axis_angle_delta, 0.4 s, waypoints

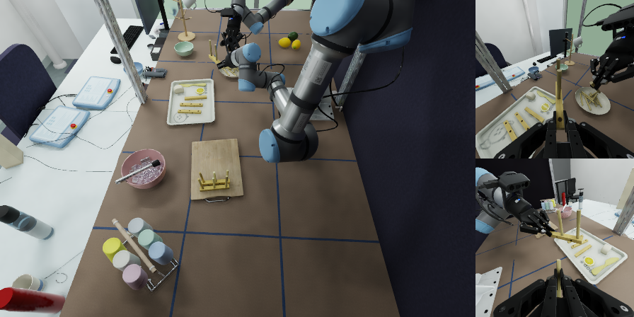R 462 -176 243, 16 74 -66, 92 -36 -18, 9. L 494 -23 246, 50 -62 -60, -78 -63 0, 18. Camera 357 1109 1015, 3 -57 -82, -100 -4 -1

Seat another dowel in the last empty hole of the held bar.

right position: -0.1 4.8 7.8; rotation: 0.91 -0.31 -0.28 34.5; gripper: 0.0
left position: 0.0 0.0 0.0; gripper: 0.0
